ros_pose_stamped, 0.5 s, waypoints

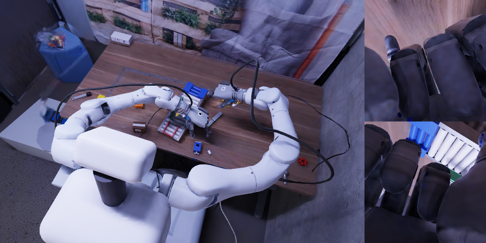R 585 -152 193, 29 14 -95, -44 -86 -26, 51, tips -56 -134 241, -52 -198 242, -19 -136 143, 4 -133 146, 21 -137 140. L 421 -126 91, 3 -11 -99, 39 -91 12, 57, tips -88 132 218, -87 201 218, -35 142 113, -14 142 110, 7 145 107. Camera -170 -242 1221, 48 18 -86, 34 -94 0
right_pose: {position: {x: 0.5845, y: -0.1517, z: 0.1927}, orientation: {x: -0.957, y: 0.242, z: -0.123, w: 0.106}}
right_gripper: {position: 0.0512}
right_thumb: {thumb_x: -0.0555, thumb_y: -0.1337, thumb_z: 0.2413}
right_index: {index_x: -0.0519, index_y: -0.1977, index_z: 0.2417}
right_middle: {middle_x: -0.0189, middle_y: -0.1355, middle_z: 0.1435}
right_ring: {ring_x: 0.0043, ring_y: -0.1326, ring_z: 0.1463}
right_little: {little_x: 0.0211, little_y: -0.1369, little_z: 0.1397}
left_pose: {position: {x: 0.4212, y: -0.1261, z: 0.0907}, orientation: {x: 0.978, y: 0.201, z: 0.003, w: 0.059}}
left_gripper: {position: 0.0566}
left_thumb: {thumb_x: -0.0876, thumb_y: 0.1324, thumb_z: 0.2176}
left_index: {index_x: -0.0872, index_y: 0.2009, index_z: 0.2176}
left_middle: {middle_x: -0.0351, middle_y: 0.1418, middle_z: 0.1134}
left_ring: {ring_x: -0.0139, ring_y: 0.1417, ring_z: 0.1096}
left_little: {little_x: 0.0071, little_y: 0.1450, little_z: 0.1071}

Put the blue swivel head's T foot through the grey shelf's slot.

right_gripper: {position: 0.0502}
right_middle: {middle_x: -0.0189, middle_y: -0.1354, middle_z: 0.1437}
left_pose: {position: {x: 0.3938, y: -0.0856, z: 0.0543}, orientation: {x: 0.997, y: 0.071, z: 0.003, w: -0.001}}
left_gripper: {position: 0.0597}
left_thumb: {thumb_x: -0.0876, thumb_y: 0.1325, thumb_z: 0.2176}
left_index: {index_x: -0.0871, index_y: 0.2007, index_z: 0.2176}
left_middle: {middle_x: -0.0351, middle_y: 0.1417, middle_z: 0.1136}
